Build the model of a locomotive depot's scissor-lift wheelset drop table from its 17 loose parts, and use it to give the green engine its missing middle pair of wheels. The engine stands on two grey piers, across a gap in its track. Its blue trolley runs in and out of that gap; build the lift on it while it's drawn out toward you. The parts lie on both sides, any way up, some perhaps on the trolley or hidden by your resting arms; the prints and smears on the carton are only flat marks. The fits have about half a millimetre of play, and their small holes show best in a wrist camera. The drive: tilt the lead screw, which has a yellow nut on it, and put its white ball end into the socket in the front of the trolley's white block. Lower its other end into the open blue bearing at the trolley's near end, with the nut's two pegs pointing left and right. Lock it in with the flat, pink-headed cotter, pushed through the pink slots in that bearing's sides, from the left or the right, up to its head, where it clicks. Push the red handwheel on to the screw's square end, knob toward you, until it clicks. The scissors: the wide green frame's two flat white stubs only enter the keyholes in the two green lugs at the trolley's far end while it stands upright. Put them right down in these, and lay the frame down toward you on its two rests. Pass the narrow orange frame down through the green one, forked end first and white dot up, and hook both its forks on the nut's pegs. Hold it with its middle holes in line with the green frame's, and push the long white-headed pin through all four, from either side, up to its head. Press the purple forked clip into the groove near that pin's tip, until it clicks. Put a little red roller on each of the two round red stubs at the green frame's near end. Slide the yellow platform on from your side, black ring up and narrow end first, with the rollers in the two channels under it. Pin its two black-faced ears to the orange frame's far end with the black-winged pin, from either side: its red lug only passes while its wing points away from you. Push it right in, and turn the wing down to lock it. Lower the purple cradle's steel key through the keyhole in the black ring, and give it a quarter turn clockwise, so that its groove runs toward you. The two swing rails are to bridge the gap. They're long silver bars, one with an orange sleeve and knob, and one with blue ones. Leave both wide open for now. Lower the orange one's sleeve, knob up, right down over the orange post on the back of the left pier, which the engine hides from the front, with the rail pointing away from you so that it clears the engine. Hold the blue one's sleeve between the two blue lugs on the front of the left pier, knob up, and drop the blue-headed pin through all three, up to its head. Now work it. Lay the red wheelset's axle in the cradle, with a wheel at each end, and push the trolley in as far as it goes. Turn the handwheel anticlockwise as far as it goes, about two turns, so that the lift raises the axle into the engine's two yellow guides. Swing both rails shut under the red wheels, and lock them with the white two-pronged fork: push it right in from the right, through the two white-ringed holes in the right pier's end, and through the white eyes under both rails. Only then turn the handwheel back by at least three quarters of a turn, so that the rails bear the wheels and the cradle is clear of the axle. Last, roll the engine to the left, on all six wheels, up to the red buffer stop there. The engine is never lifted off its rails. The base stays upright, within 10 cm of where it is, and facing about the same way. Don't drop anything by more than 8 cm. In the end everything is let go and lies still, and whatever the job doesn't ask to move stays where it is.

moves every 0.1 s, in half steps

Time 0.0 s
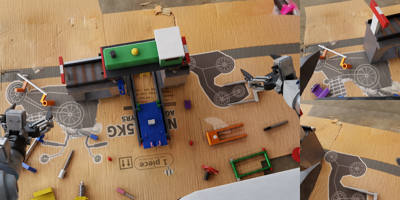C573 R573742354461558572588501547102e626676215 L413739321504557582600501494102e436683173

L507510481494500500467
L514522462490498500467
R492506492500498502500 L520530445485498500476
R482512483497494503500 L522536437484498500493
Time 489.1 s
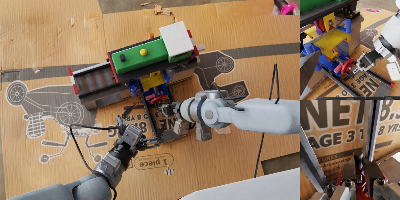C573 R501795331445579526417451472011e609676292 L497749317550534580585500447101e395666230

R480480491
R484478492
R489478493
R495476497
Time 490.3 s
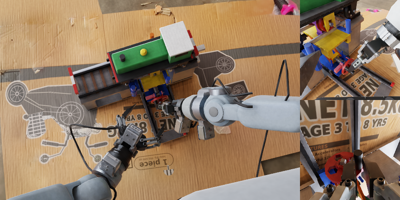C573 R501785331443578525418450471011e614672292 L497749317550534580585500447101e395666230

R518492509
R522494510
R520496509
R522498510
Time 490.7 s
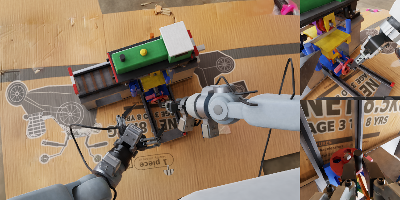C573 R504784331443578525419450471011e617670292 L497749317550534580585500447101e395666230

R524500510
R520500509
R518502509
R519502507
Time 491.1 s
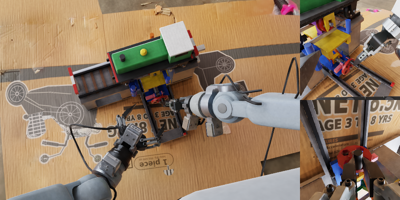C573 R507784333443578525418450471012e618669292 L497749317550534580585500447101e395666230

R517502506
R517506506
R522510510
R524516512
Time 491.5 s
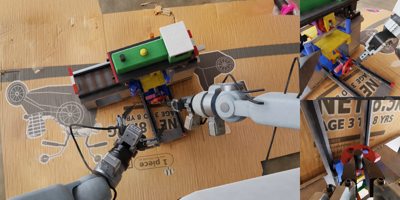C573 R509785333442578524419449471012e619669292 L497749317550534580585500447101e395666230

R522520512
R518522511
R513524507
R505522505
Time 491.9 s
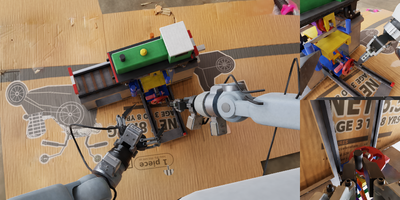C573 R511788333443579524418450471012e618670291 L497749317550534580585500447101e395666230

R501522504
R499516504
R496514501
R492514500
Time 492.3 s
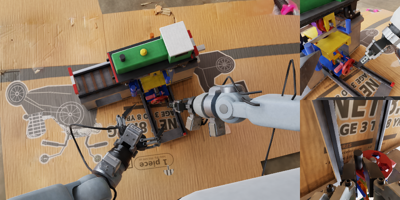C573 R510792334444579525418450472012e616671291 L497749317550534580585500447101e395666230

R490512500
R486510499
R484510496
R484508496
